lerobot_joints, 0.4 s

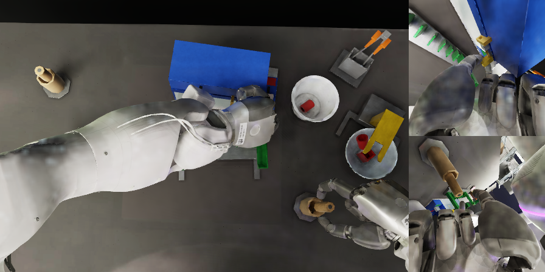R joints 68 -90 -17 117 -86 -17 18, 296 -208 132, -3 67 -74, -100 -3 1, 32, tips -54 -66 200, -50 -105 199, -29 -70 100, -9 -76 95, 9 -85 85. L joints 102 -10 -48 81 -129 -19 -8, 479 -80 101, 52 -13 -84, 15 -96 24, 14, tips -43 85 191, -41 106 191, -23 78 97, -4 79 90, 17 85 83. Camera 302 11 866, 16 1 -99, 4 -100 -1
{"right_j1.pos": 68.3, "right_j2.pos": -89.9, "right_j3.pos": -17.1, "right_j4.pos": 116.5, "right_j5.pos": -85.8, "right_j6.pos": -17.0, "right_j7.pos": 17.8, "right_grip.pos": 34, "right_thumb_x.pos": -53.9, "right_thumb_y.pos": -66.1, "right_thumb_z.pos": 200.1, "right_index_x.pos": -50.4, "right_index_y.pos": -105.4, "right_index_z.pos": 199.4, "right_middle_x.pos": -29.2, "right_middle_y.pos": -70.4, "right_middle_z.pos": 100.1, "right_ring_x.pos": -9.1, "right_ring_y.pos": -75.5, "right_ring_z.pos": 95.1, "right_little_x.pos": 8.5, "right_little_y.pos": -84.8, "right_little_z.pos": 84.6, "left_j1.pos": 101.8, "left_j2.pos": -9.8, "left_j3.pos": -47.9, "left_j4.pos": 80.5, "left_j5.pos": -129.2, "left_j6.pos": -18.7, "left_j7.pos": -8.1, "left_grip.pos": 15, "left_thumb_x.pos": -43.1, "left_thumb_y.pos": 84.7, "left_thumb_z.pos": 191.0, "left_index_x.pos": -41.0, "left_index_y.pos": 105.8, "left_index_z.pos": 190.6, "left_middle_x.pos": -23.4, "left_middle_y.pos": 77.6, "left_middle_z.pos": 97.3, "left_ring_x.pos": -3.7, "left_ring_y.pos": 78.9, "left_ring_z.pos": 90.5, "left_little_x.pos": 16.5, "left_little_y.pos": 85.3, "left_little_z.pos": 83.3}

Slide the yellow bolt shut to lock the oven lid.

{"right_j1.pos": 68.3, "right_j2.pos": -89.9, "right_j3.pos": -17.1, "right_j4.pos": 116.5, "right_j5.pos": -85.8, "right_j6.pos": -17.0, "right_j7.pos": 17.8, "right_grip.pos": 36, "right_thumb_x.pos": -53.8, "right_thumb_y.pos": -66.5, "right_thumb_z.pos": 199.9, "right_index_x.pos": -50.1, "right_index_y.pos": -104.8, "right_index_z.pos": 199.2, "right_middle_x.pos": -29.2, "right_middle_y.pos": -70.4, "right_middle_z.pos": 100.1, "right_ring_x.pos": -9.1, "right_ring_y.pos": -75.5, "right_ring_z.pos": 95.1, "right_little_x.pos": 8.5, "right_little_y.pos": -84.8, "right_little_z.pos": 84.6, "left_j1.pos": 102.5, "left_j2.pos": -9.6, "left_j3.pos": -49.0, "left_j4.pos": 80.9, "left_j5.pos": -128.6, "left_j6.pos": -19.3, "left_j7.pos": -8.8, "left_grip.pos": 0, "left_thumb_x.pos": -43.1, "left_thumb_y.pos": 84.7, "left_thumb_z.pos": 191.0, "left_index_x.pos": -41.0, "left_index_y.pos": 105.8, "left_index_z.pos": 190.6, "left_middle_x.pos": -23.5, "left_middle_y.pos": 77.7, "left_middle_z.pos": 97.2, "left_ring_x.pos": -3.6, "left_ring_y.pos": 78.7, "left_ring_z.pos": 90.6, "left_little_x.pos": 16.5, "left_little_y.pos": 85.4, "left_little_z.pos": 83.3}
